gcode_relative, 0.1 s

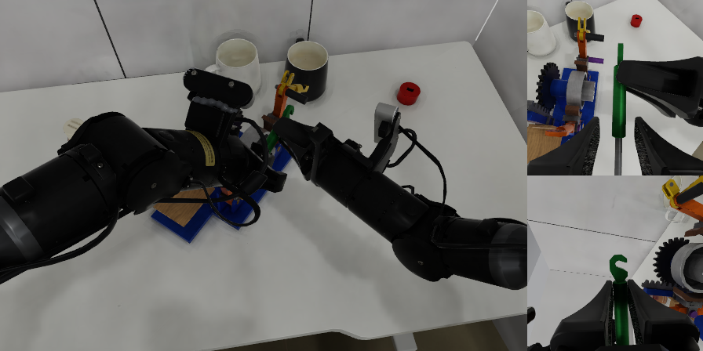R 346 -42 245, 78 62 -9, 7 -23 -97, 13. L 307 4 246, 46 -47 -75, -57 -80 16, 33. Camera 24 15 687, 50 -4 -86, -8 -100 0

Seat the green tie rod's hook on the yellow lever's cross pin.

T1 G91 G1 X0.0 Y0.0 Z0.0 A0.0 B0.0 C0.0 S0.0
T2 G91 G1 X1.6 Y-1.5 Z-2.2
